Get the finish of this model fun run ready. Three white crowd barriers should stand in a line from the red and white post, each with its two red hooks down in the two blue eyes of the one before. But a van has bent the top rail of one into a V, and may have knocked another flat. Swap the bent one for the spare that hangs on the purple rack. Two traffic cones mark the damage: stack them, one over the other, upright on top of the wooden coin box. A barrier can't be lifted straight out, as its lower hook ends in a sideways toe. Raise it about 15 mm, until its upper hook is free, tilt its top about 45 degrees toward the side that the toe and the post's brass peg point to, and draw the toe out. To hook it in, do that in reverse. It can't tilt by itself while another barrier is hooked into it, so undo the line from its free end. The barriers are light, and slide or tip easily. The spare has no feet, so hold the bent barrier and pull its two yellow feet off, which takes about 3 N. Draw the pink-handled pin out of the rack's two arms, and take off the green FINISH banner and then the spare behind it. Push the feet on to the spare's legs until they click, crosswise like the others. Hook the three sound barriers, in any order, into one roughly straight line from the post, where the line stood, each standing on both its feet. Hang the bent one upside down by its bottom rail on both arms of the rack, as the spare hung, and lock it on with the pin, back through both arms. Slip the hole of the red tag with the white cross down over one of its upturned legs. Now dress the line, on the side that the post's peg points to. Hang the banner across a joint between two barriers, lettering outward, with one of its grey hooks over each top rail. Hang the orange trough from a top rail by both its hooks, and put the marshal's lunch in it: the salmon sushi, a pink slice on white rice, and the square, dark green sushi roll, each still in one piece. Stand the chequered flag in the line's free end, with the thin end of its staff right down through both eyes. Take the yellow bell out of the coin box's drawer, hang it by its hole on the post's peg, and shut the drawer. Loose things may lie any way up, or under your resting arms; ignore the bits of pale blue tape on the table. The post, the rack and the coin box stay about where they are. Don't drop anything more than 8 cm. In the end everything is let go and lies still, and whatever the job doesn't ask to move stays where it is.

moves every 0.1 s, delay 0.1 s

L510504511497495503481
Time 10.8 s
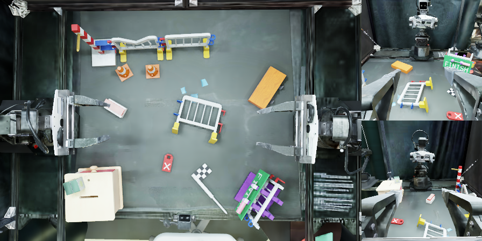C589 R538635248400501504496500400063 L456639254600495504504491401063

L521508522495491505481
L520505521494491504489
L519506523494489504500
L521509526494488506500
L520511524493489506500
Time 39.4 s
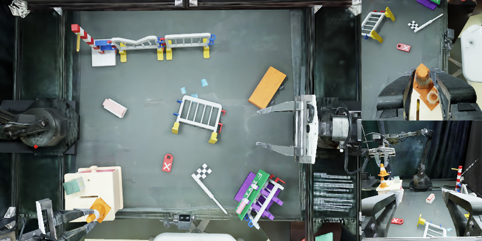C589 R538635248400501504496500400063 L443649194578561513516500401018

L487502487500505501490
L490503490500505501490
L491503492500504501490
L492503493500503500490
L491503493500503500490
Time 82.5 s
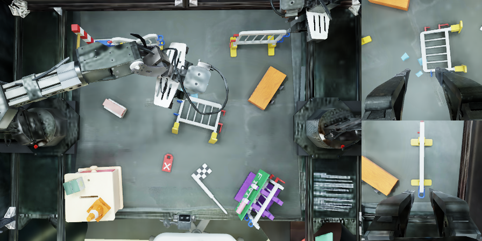C589 R570675319475597501504502400021 L506662277552585489474503403035

L480501531501493508500
L487498524501494505500
L486497522501495504500
L482499524501494506500
L477501531501493508500
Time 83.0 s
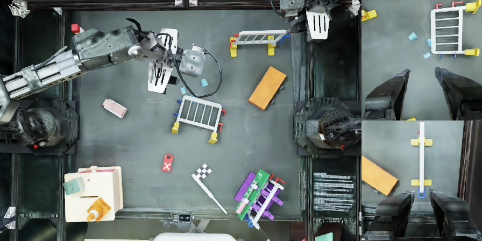C589 R570675319475597501504502400021 L498666288541591494480502402035

L484498523500494505500
L483497521500494505500
L479497523500493506500
L474498528501492508500
L482497521501494505500
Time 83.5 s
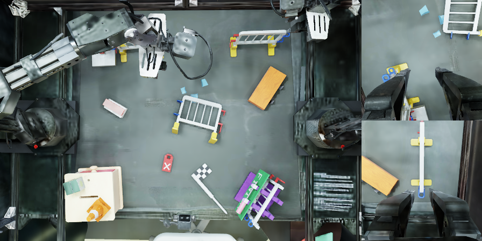C589 R570675319475597501504502400021 L488669299529596498488501401035

L481497519500494505500
L478497520500493506500
L471497525500491508500
L480496519500493505500
L480500516500493505500
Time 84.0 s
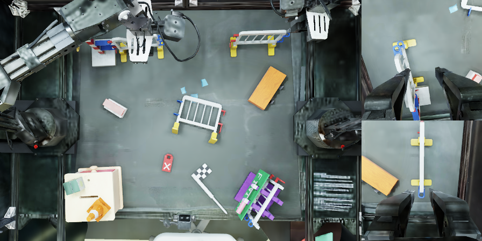C589 R570675319475597501504502400021 L476671309516599501498501400035

L476505516500493507500
L473508516500493508500
L474508515499493507500
L481511509499494505500
L487513505499496503500
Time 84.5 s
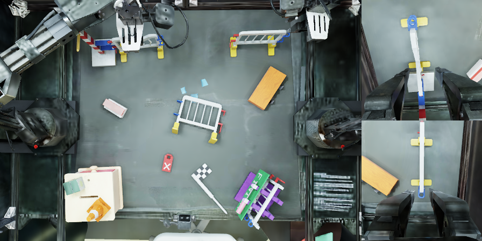C589 R570675319475597501504502400021 L466674316504600502506502400035

L491513502499497502500
L493511502
L494508501499498501500
L495507501
L495507501499498501500
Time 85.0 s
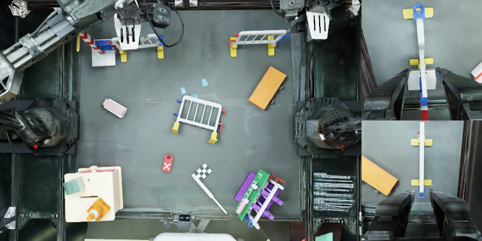C589 R570675319475597501504502400021 L463679318500600502509502400035

L496505500
L497502500
L498500499
L501497498500498498500
L503495499501499498500
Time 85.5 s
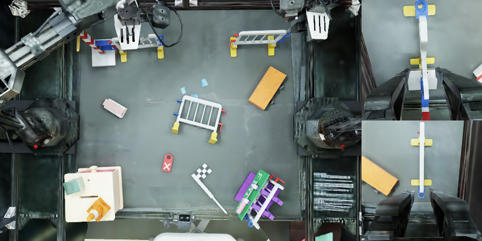C589 R570675319475597501504502400021 L462681319499600502509502400035

L502495498
L502495498
L502495498
L501495498
L502495497
L502495497
L502495498
L501496498
L502495497
L503506494499500498500
L504518491
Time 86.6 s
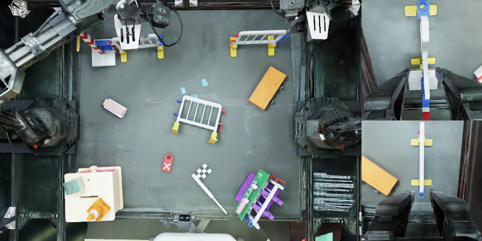C589 R570675319475597501504502400021 L462681319499600503509503400035

L503524492
L503524493
L503520494
L502516494
L502509494
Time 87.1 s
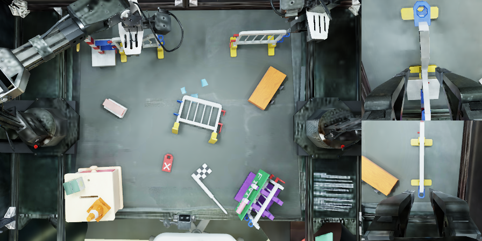C589 R570675319475597501504502400021 L462691318500600503509503400035

L502503495
L503498497499499499464
L504495498499499498464
L504488500500499497479
L504481502502499496494
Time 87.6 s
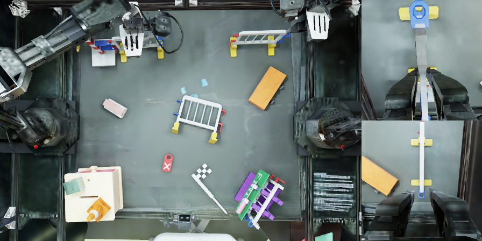C589 R570675319475597501504502400021 L462693318499600502509502400007

L504479503502499496494
L505477502502499496494
L504477501502499496494
L503477502502499496494
L503480502501499496494
